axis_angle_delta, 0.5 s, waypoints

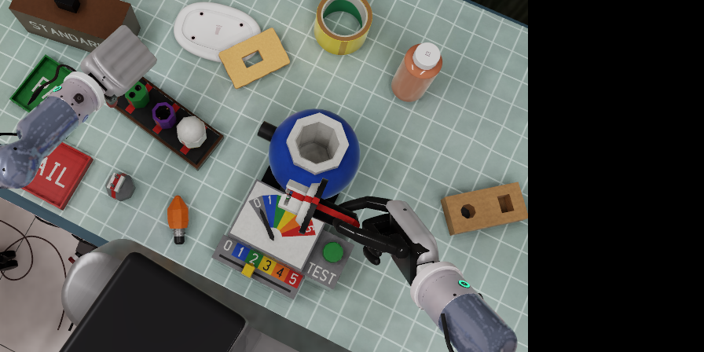R 392 -59 297, -4 100 0, 69 3 -72, 25, tips -13 73 144, -28 113 143, -27 76 81, -46 83 80, -63 89 75. L 466 340 110, 0 -1 -100, 98 -21 0, 63, tips 14 52 146, 28 130 144, 26 80 79, 43 81 74, 61 89 69. Camera 230 -36 1109, 19 10 -98, 47 -88 0

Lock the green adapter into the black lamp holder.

right position: 0.0 0.0 0.0; rotation: 0.44 -0.78 -0.45 0.1; gripper: 0.0; thumb: 0.0 -0.1 0.0; index: 0.0 -0.1 0.0
left position: -0.1 0.3 -5.9; rotation: 0.40 0.01 0.92 2.0; gripper: 6.2; thumb: 0.0 0.0 0.0; index: 0.0 0.0 0.0
